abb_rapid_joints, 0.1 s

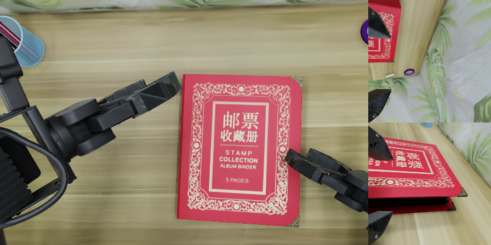R joints 25 -9 -37 -130 -63 89 11, 279 -222 74, 47 61 -64, -2 -72 -70, 83. L joints -3 22 -1 -132 132 51 68, 391 44 284, 50 -69 -52, -4 -62 79, 83. Camera 308 -8 720, 6 4 -100, 0 -100 -4
T_ROB_R: MoveAbsJ [24.6,-9.1,-36.7,-129.7,-63.0,89.3,10.7], vmax, fine, tool0;
T_ROB_R: g_MoveTo 83.2;
T_ROB_L: MoveAbsJ [-2.9,21.6,-0.7,-131.5,131.7,51.4,68.1], vmax, fine, tool0;
T_ROB_L: g_MoveTo 83.0;

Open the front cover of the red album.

T_ROB_R: MoveAbsJ [25.4,-10.3,-36.5,-128.0,-67.1,87.6,8.1], vmax, fine, tool0;
T_ROB_R: g_MoveTo 82.6;
T_ROB_L: MoveAbsJ [-3.4,22.0,-1.5,-131.1,133.1,50.7,69.1], vmax, fine, tool0;
T_ROB_L: g_MoveTo 82.7;
